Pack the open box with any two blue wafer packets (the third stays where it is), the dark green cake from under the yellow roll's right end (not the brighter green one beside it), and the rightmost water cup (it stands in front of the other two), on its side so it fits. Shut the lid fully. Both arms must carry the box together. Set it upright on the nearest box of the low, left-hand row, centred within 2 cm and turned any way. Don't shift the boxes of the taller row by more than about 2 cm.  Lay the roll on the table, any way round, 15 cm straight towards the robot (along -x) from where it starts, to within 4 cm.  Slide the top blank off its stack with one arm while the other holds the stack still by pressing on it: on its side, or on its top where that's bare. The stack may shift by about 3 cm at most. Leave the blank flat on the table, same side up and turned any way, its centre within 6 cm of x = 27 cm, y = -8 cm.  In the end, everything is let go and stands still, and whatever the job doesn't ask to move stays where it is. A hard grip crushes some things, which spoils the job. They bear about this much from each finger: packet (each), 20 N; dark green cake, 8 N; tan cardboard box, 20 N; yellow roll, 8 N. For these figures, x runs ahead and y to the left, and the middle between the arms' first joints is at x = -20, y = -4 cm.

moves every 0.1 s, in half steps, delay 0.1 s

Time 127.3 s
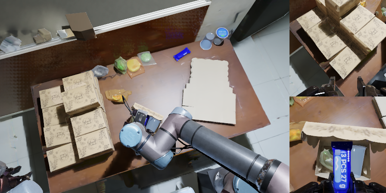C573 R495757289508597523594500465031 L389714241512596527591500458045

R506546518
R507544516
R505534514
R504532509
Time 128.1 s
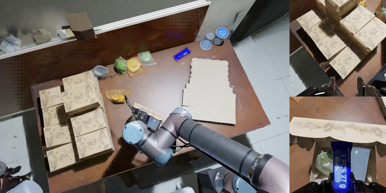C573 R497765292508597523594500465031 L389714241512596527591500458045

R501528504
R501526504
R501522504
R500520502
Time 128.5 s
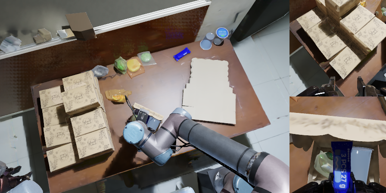C573 R497768292508597523594500465031 L389714241512596527591500458045

R500518502
R500516502
R500516502
R500514502
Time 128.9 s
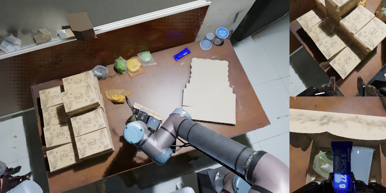C573 R497770293508597523594500465031 L389714241512596527591500458045

R500514502
R500512502
R500512502
R500512502
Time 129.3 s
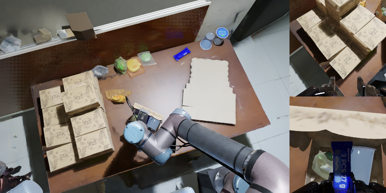C573 R497772293508597523594500465031 L389714241512596527591500458045

R500510502
R500510502
R500510500
R500510500
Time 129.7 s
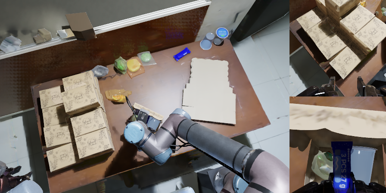C573 R497773293508597523594500465031 L389714241512596527591500458045

R500512500
R500512502
R500510502
R500508502
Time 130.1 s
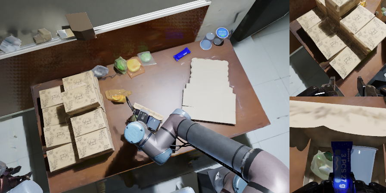C573 R497774293508597523594500465031 L389714241512596527591500458045

R500506500
R498504500
hold
hold
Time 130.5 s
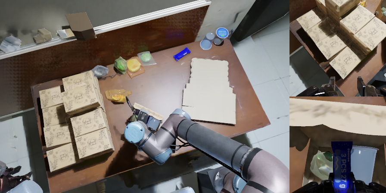C573 R497775293508597523594500465031 L389714241512596527591500458045

hold
hold
R500498500500500500507
R500498500500500500507
R500498500500500500507
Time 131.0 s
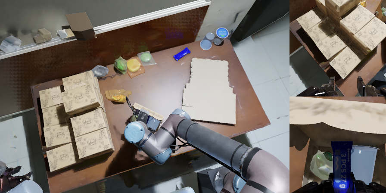C573 R497775293508597523594500465031 L389714241512596527591500458045

R500498500500500500507
hold
hold
hold
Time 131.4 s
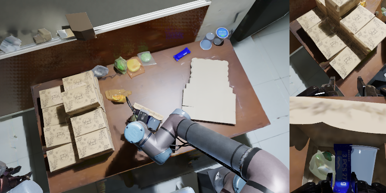C573 R497775293509597522594500465038 L389714241512596527591500458045

hold
hold
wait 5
R499454498498500501462
R497406493493502503462
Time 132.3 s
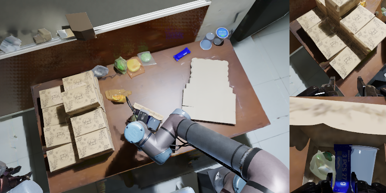C573 R497774293508597522594500465038 L389714241512596527591500458045

R498360489486506505462
R499330487480508508490
R499314485473512510471
R501354488477510509486
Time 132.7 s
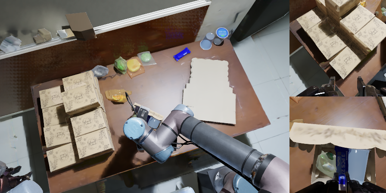C573 R497761292507598518593500464007 L389714241512596527591500458045

R501350486473512512500
R503394488479510510500
R502426492486508507500
R503456497491504504500
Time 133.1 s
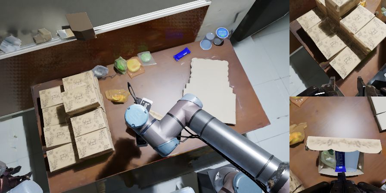C573 R497743291503600507591500460000 L389714241512596527591500458045

R502478499
R502488500
R500494500
hold
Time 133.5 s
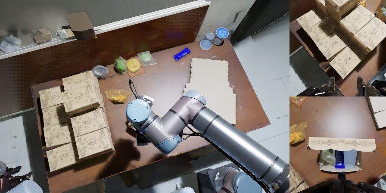C573 R497739290502600504591500458000 L389714241512596527591500458045

hold
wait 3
R506502510 L512502503
R510502519 L523506505
R514502528 L536508506
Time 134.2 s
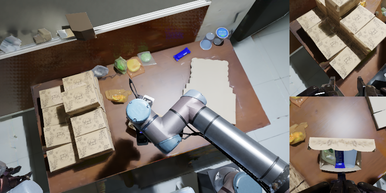C573 R497739291502600504591500458000 L389714241512596527591500458045

R517502533498500501500 L541510508
R518502535 L545510509
R520502538 L547510511
R519500540496500501500 L547512511
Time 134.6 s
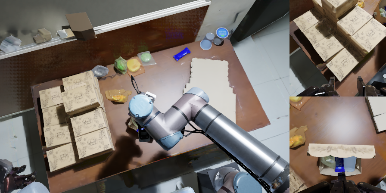C573 R499739294502600504591500458000 L393715241512596527591500458045

R515500530 L537510509
R514502530 L537510509
R514502530 L539510507
R515504532 L541510508
